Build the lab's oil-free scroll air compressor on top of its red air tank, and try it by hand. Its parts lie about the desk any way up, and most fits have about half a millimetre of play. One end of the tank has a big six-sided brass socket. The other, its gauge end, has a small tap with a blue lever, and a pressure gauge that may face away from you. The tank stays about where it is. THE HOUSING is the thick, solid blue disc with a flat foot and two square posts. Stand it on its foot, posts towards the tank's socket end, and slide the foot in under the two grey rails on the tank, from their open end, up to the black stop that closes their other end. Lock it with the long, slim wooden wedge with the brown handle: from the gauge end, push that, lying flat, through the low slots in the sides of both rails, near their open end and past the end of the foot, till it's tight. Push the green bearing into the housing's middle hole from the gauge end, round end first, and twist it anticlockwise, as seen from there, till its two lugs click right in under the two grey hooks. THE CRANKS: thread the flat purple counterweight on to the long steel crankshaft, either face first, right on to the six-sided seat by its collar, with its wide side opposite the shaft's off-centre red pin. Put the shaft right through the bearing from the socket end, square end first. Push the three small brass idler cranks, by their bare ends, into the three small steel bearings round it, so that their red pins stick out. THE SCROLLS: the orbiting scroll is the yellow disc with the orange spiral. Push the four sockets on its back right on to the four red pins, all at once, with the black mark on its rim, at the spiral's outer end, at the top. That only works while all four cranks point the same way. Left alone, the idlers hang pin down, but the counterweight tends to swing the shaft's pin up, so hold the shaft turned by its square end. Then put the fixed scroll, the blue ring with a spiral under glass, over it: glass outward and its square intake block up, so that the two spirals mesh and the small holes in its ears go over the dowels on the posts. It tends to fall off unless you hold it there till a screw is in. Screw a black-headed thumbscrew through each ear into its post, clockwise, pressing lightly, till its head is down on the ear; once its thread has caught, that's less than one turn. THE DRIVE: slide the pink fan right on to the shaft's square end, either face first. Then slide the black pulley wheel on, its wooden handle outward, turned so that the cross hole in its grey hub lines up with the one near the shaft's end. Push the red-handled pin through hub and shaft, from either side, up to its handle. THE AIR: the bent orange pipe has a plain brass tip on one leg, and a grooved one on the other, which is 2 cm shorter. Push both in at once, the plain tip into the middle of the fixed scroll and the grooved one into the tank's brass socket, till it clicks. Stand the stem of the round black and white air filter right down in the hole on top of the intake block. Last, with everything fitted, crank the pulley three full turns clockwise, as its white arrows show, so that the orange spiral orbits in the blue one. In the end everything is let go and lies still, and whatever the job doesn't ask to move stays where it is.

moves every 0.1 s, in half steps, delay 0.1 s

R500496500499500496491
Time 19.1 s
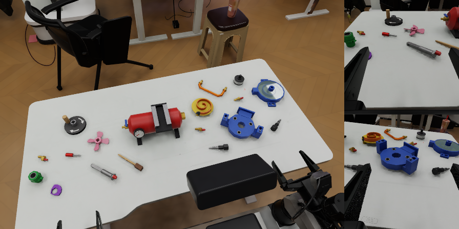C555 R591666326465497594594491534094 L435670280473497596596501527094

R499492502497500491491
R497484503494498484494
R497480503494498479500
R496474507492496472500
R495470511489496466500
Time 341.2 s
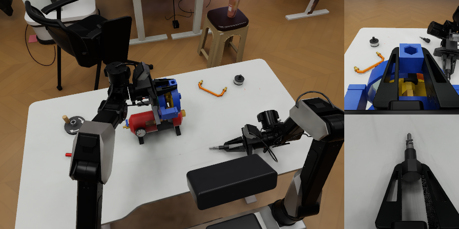C555 R550695349408540496496502600022 L501640379596500528528500404024

R473430536521490508490
R459426553530486511490
R451426554533484514490
R447428551531482514490
R446428542531482514490
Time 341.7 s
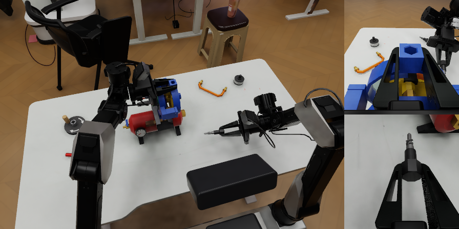C555 R543680358406535495488483598022 L501640379596500528528500404024

R442428539531482515490
R441426530529482515490
R440426526529482515490
R443432516527482514490
R445442509522486511490
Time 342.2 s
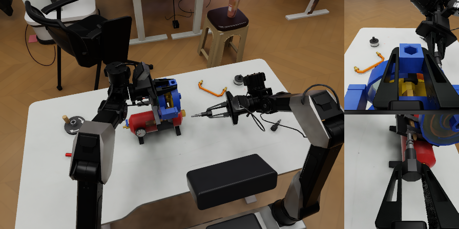C555 R529663366404526489478458588022 L501640379596500528528500404024

R458466500513492506490
R474484496505496504490
R482496497
R484500497
R483500495
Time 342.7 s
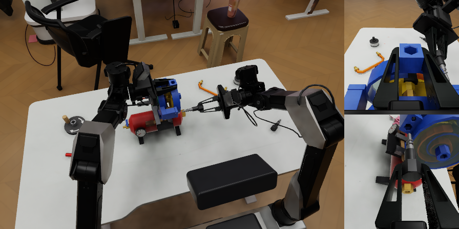C555 R521657366404523486476450583022 L501640379596500528528500404024

R487500494
R494500498
hold
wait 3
R494500498
R488500497498500499490
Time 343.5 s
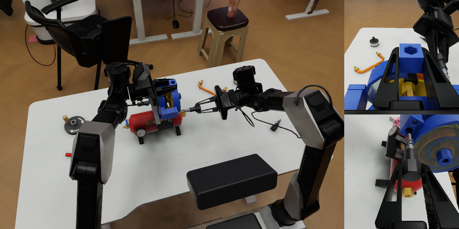C555 R519657366404523485476450583022 L501640379596500528528500404024

R488500497
R487500496
R487500496
R487500496
R487500496
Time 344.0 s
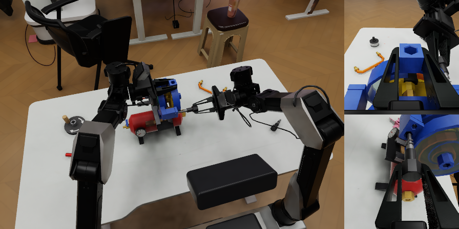C555 R517657365404523485475451584022 L501640379596500528528500404024

R487500496
R489500495
R495500496
hold
hold
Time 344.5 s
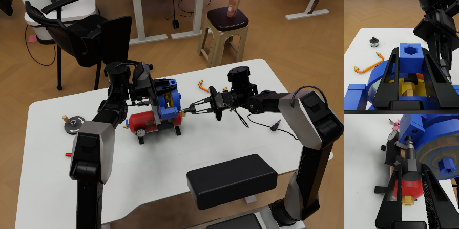C555 R515657364404523485475451584022 L501640379596500528528500404024

hold
R496500499
R494500498
R494502498
R494502498
R490502497
R487500494
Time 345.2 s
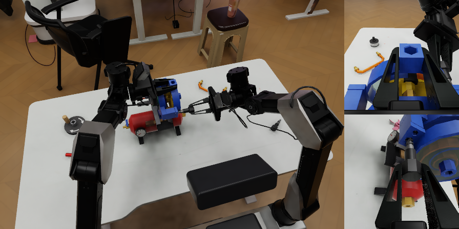C555 R514657364404523485475451584022 L501640379596500528528500404024

R487498496
R488498497
R487500496
R488498497
R487498496
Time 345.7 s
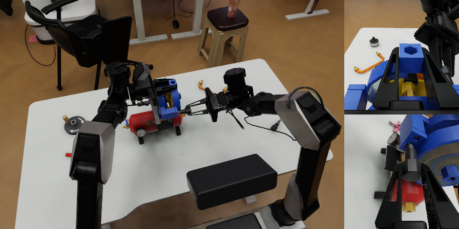C555 R511658363404523485475451584022 L501640379596500528528500404024

R487500496
R488500497
R492500498
R500500500
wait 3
R500500500500500500517
R500500500500500500517
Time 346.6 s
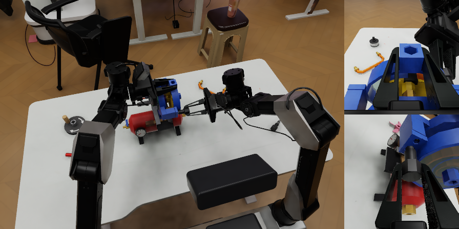C555 R510658363404523485476452584023 L501640379596500528528500404024

R500500500500500500514
hold
hold
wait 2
R500500500495494511500
R500500500492488521500
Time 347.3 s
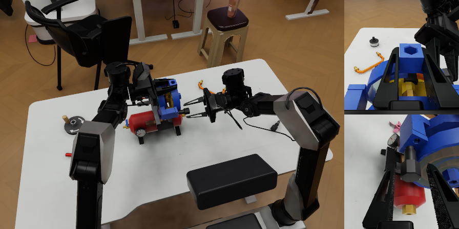C555 R509657363404521484476451584037 L501640379596500528528500404024

R501512502490488520500
R505514506490490518500
R505510506493490517500
R505510506494492515500
R505510506540496520500
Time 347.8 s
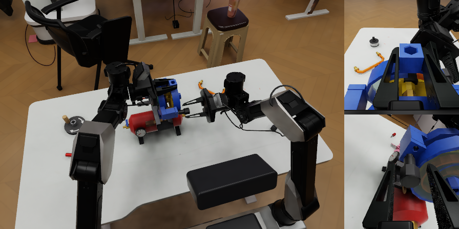C555 R509657362404502472475453584037 L501640379596500528528500404024

R503508503588500526500
R504502501602500528500
R504498501602500530500
R504498501602500530500
R504502501602502530500
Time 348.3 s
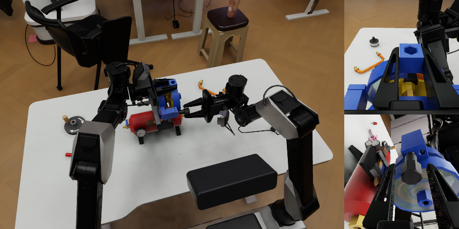C555 R509657362404501472495401513037 L501640379596500528528500404024

R503502503600502530500
R501504502600500530500
R501504502600500530500
R502504501600500530500
R502504501602500530500
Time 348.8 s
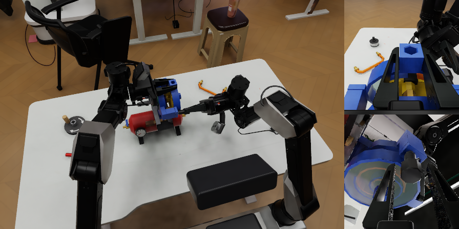C555 R509657363404500473518427435037 L501640379596500528528500404024

R504502501602500530500
R504502501556500517500
R504502501512500503500
R504502501
R502502501
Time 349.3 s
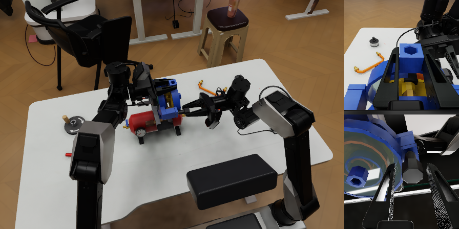C555 R509657362404499472527475407037 L501640379596500528528500404024

R502502501
R504502501
R503502503
hold
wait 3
R500500500500500500463
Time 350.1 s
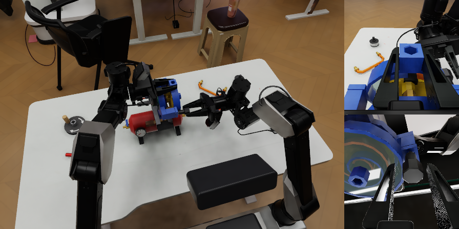C555 R509658363404500473527474407037 L501640379596500528528500404024

R500500500500500500463
R500500500500500500477
R500500500500502500480
R500500500500502500480
R500500500500500500480
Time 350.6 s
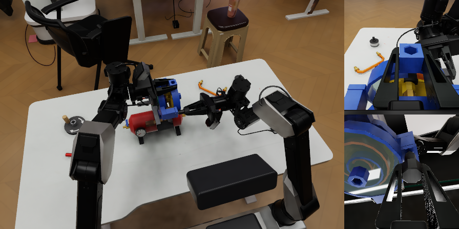C555 R509658363404500473527474407021 L501640379596500528528500404024

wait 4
R496498499
R490496497
R488496497465500490490
R490498499433502480490
R490498497421502477490
R490496497419502476490
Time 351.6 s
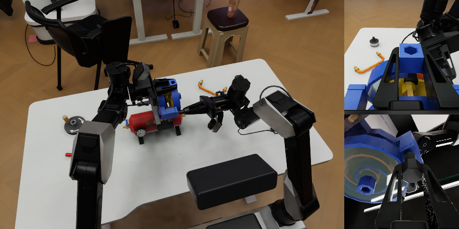C555 R509658362404500473521438425021 L501640379596500528528500404024

R492498500419502476490
R492498500421500477490
R492498500421500477490
R492498500421502477490
R492498500419502476490
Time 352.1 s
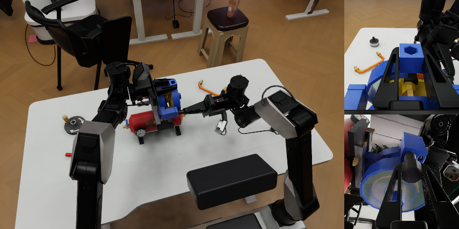C555 R509657362404501472505402481021 L501640379596500528528500404024

R492498500419502476490
R492498500421502477490
R492500500421502477490
R492500500419502476490
R494500500419502476490
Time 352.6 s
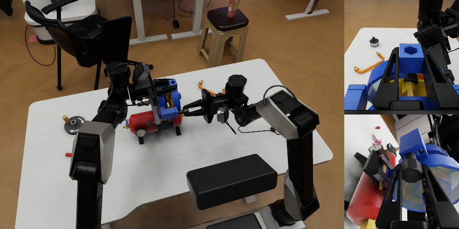C555 R509657362404501472484416552021 L501640379596500528528500404024

R494500500419502476490
R494500500421500477490
R494500500421500477490
R494500500419500476490
R494500500419502476490
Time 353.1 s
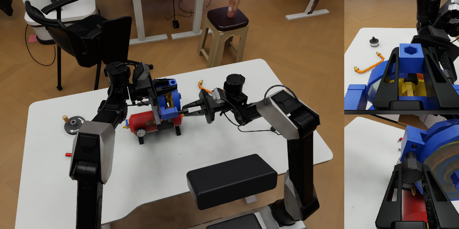C555 R508657362404501471471487595021 L501640379596500528528500404024

R494500500421502477490
R492500498421500477490
R494500498421500477490
R492500498421500477490
R500500500500500500490
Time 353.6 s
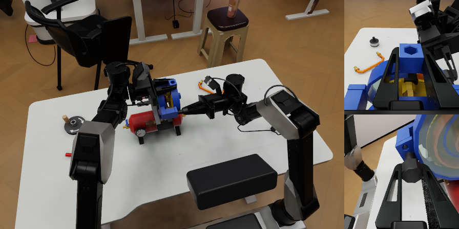C555 R508657362404500471477559578022 L501640379596500528528500404024

R500500500500500500490
R500500500483500495490
R498500499487500496490
hold
hold
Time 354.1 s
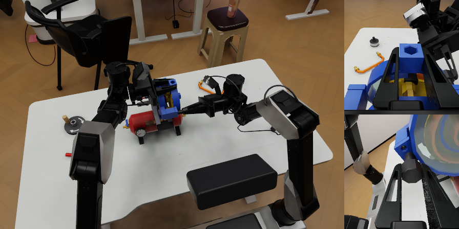C555 R508657362404500471477558578022 L501640379596500528528500404024

R500500500498500499514 L500500500500500500520
R500500500498500499513 L500500500500500500520
R500500500500500500511 L500500500500500500516
hold
hold
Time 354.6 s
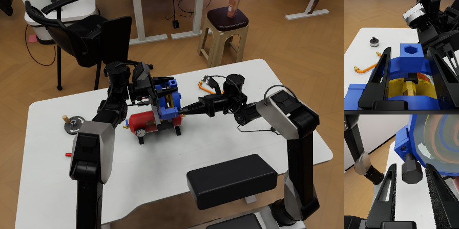C555 R508657362404500471477559577034 L501640379596500528528500404042

hold
R513500504500500500507 L492500498
R527500508500500500507 L487500496
R547500516500504500500 L483500495
R563498525501506498500 L478498496
R547492533500520494500 L473496494
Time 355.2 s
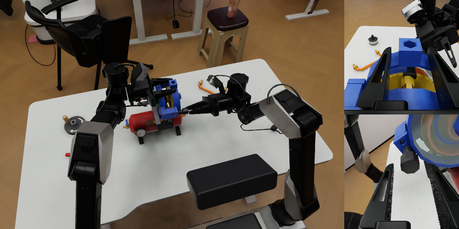C555 R513658364404501472477559578040 L500641378596500528528498404042

R524488538499534489500 L465494492
R508488528500536485500 L459494492502496501500
R504494520496536484500 L459494492
R505500518494534484500 L456488495499490502500
R504504514492532483500 L450482500499484502500
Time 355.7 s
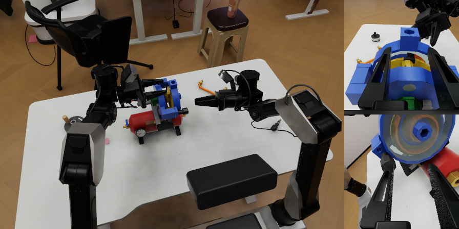C555 R519657374401513504511561579040 L491640376595501530530499405042

R509510513491532483500 L446476501499480502500
R512512510491532483500 L446476501499480502500
R515518506489532482500 L449480497498480501500
R517522505488532484500 L451482496498478501500
R522526502488530484500 L452482494498480501500
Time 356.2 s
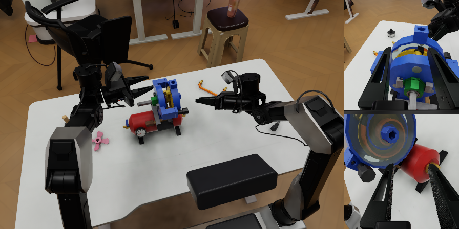C555 R522661378410529532543563565040 L479635376589503546546498411042

R525528501487530481500 L452482494496480501500
R530530498487530481500 L450484492495480503500
R530530496486530483500 L453486488495480503500
R535534496487532481500 L453486488496480501500
R537534494487532481500 L452488488496480501500
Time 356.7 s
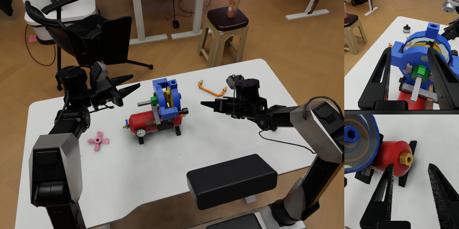C555 R530669380428547551569560541040 L468632375580506560560496420042

R540534491489530482500 L453492484494480500500
R543536490489530482500 L453494482494480500500
R546538486489532482500 L454494480494480500500
R548538485489532480500 L454494480494480500500
R551536482491532481500 L455496476494480500500
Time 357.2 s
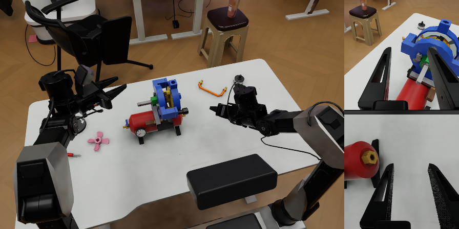C555 R542678379455562564586550512040 L457631371569510572573493432042

R554534481491532481500 L457498475494480500500
R556534479493530481500 L457500475492480500500
R558532480496530480500 L457502475492482500500
R561532476496532478500 L457502470492482500500
R562530475496532478500 L457506468492480500500
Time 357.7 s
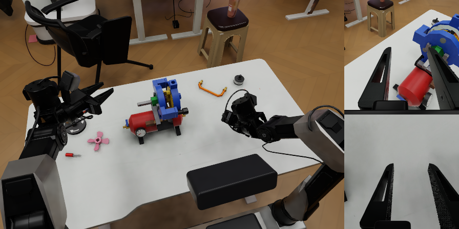C555 R556685376483570570592536486040 L448631366558515580582490443042

R562526473498530479500 L459506469492480500500
R564522473501530477500 L462506468492480500500
R565520471503530476500 L462510466492482498500
R563518471504528474500 L463512464492482498500
R563514471505526475500 L463514464490480499500
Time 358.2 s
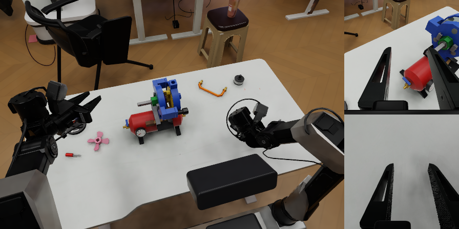C555 R574690370521567571589518457040 L438634358543521588590486459042

R563512471506526473500 L463514464490480499500
R563510471509524471500 L468510466492484498500
R560508474510522472500 L474512469494486498500
R537506482505512483500 L485508481496492499500
R532506484505510483500 L488508484496492499500
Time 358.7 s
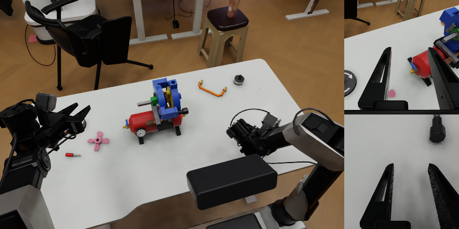C555 R588691365548554570581505441040 L431636351532526591594483471042

R536500486510512482500 L486508483496492499500
R536504484508510479500 L485508481494492498500
R522504490504506487500 L489504488496494499500
R515508498500502494500 L492504491
R515508505501502496500 L494504492498496499500
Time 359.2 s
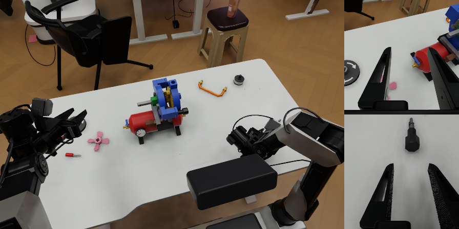C555 R594691363558543569577500436040 L429638348528529591595482476042

R519508506503504497500 L492502491
R517508505502504494500 L494502492500496500500
R512506502 L494502492
R511506505 L494504492498496499500
R510506507 L490502491498494499500
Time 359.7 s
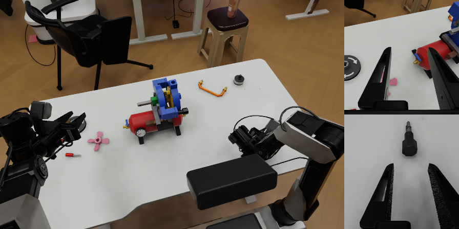C555 R597692364560540569576499435040 L428639346526530592596481479042

R512508508 L491502489498494499500
R508506502 L494502492
R504504499 L497500495
hold
hold
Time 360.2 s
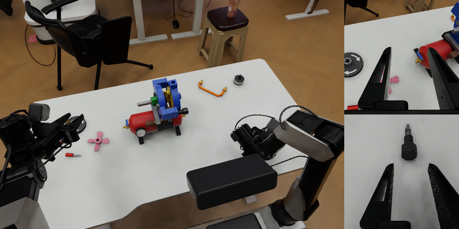C555 R598693365561540569575499434040 L426639345524531592596481481042

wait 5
R510506509
R517512520
R522516523
R521516521501502502500
R514512515
R514508510
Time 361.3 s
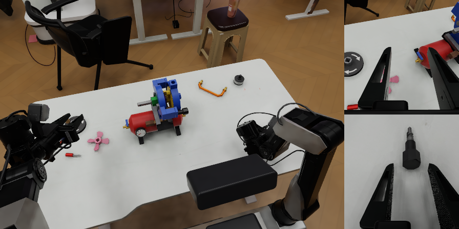C555 R602696370560541569575499434040 L426639345524531592596481481042

R509508511
R512508510
R508506509
R508506509
R507506511502500501500
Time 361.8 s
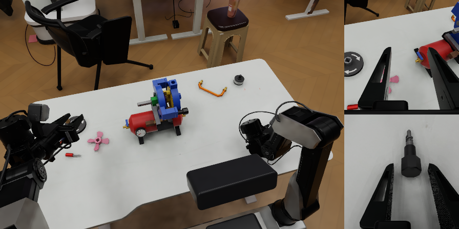C555 R604698372560541569575499434040 L426639345524531592596481481042

R507504506
R504502501
hold
hold
hold
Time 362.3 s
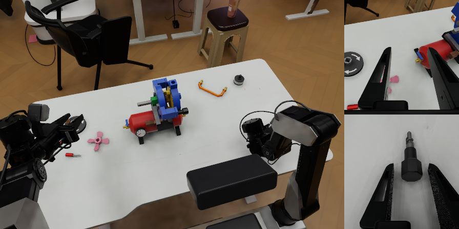C555 R605699373560540569575500434040 L426639345524531592596481481042

R499500502502500501460
R499500502502500501460
R500500500500500500474
R500500500498500499480
R500500500500500500480
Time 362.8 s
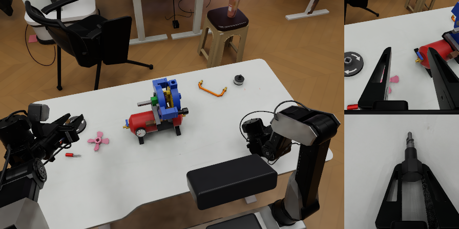C555 R605699373560540569575500434021 L426639345524531592596481481042

R500500500500500500480
hold
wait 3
R500490500 L499504504499500504500
R500480500 L498506506498502506500
R496464505498496499490 L499510510497504512500
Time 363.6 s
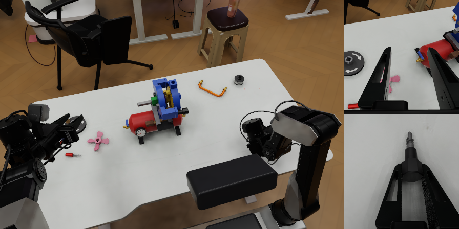C555 R605698372560541568575499434021 L426640345523532592597482482042

R490450512499494502490 L498512514497506516500
R471464529493484504490 L499516516496508522500
R453482545486472504490 L499518518493508523500
R445496551484468504490 L501520519493510525500
R445498551485468502490 L500522521493512529500
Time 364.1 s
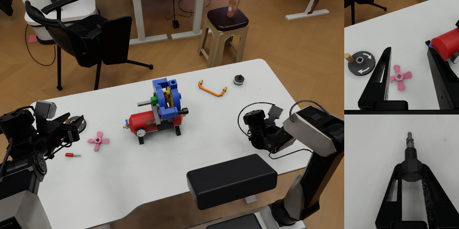C555 R598693378549548573585494447021 L425643347521539590598498478042

R444498548487466500490 L500524521491514529500
R442500547489464501490 L501524519492514527500
R443498546491464502490 L501522517492514527500
R443496544492464500490 L501522517492514527500
R444494542494464500490 L503522518490516526500
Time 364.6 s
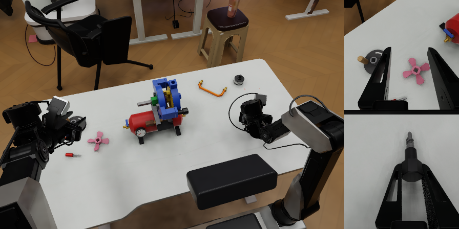C555 R584693389524558578597490478021 L424649351519550585592520467042

R442494539496464499490 L504524516490516526500
R442490539499464498490 L504524514490518526500
R443490537499462498490 L504522514490518526500
R444488535501462498490 L504522514491518524500
R447486532502464499490 L505524512491518524500
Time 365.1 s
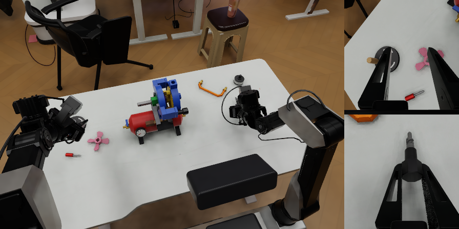C555 R569692398497561579598488513021 L423654353517561577580537453042

R447484530505462497490 L505524510491520524500
R448482528507462498490 L505522510491520524500
R450482527509464498490 L505522510491520524500
R448480526509464497490 L506522508489520524500
R449476524511464497490 L506522508489522522500
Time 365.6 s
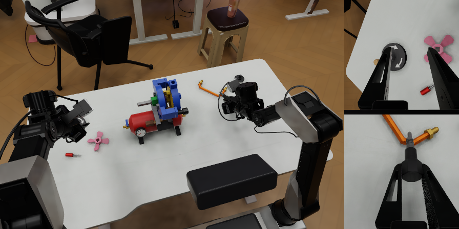C555 R556689404472558576588484545022 L423659355514571569561549438042

R451474523513464498490 L506520508489522522500
R454476520515466498490 L507520506489522522500
R456478520515466498490 L508520507489522522500
R456476516518466497490 L507522506490522520500
R458472517520466497490 L507522504488524519500
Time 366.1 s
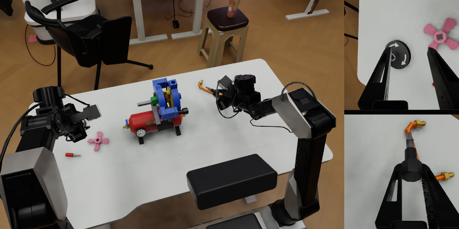C555 R542683408448551568566473570022 L424664356511580559536552423042

R459472513520466497490 L505522504488524519500
R461470513521468500490 L507520504488524519500
R464472510521468500490 L508520502488524519500
R464472508523468499490 L508518502488524519500
R469470507523470499490 L508518502489526517500
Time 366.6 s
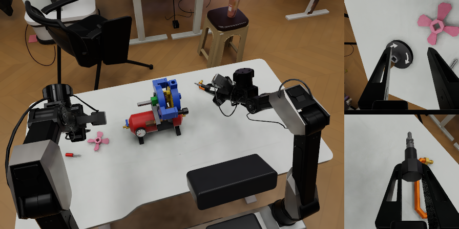C555 R533677409429541557542459581022 L424669355507587548511548413042

R469470505525470499490 L508518502489526517500
R470470504525470499490 L508520502489524517500
R470474504525472501490 L508520502489526517500
R472472502527472502490 L508520500487526515500
R475474499527472502490 L506518500487526515500
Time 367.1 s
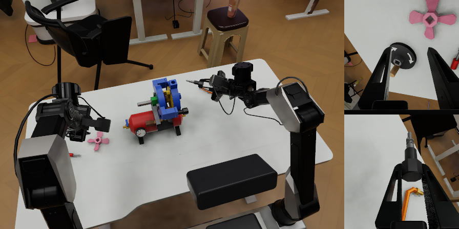C555 R525671409415531543519442579022 L425673355503592538485538409042

R478472498529472502490 L506518500487526515500
R480472498529472502490 L508518500487526515500
R480474496530474503490 L508518500487528515500
R482476497530474503490 L509518498487528515500
R481476492530474505490 L507518498487526515500
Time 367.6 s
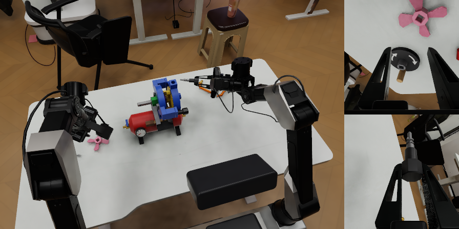C555 R520665407406520527501423564022 L425677354497596528460524412042

R483476493528476504490 L507518498486528512500
R486476492530476505490 L509518498486528512500
R486478492530476505490 L506520500486526512500
R486480490532476505490 L508520500486526511500
R485480487532476505490 L506522500486526511500
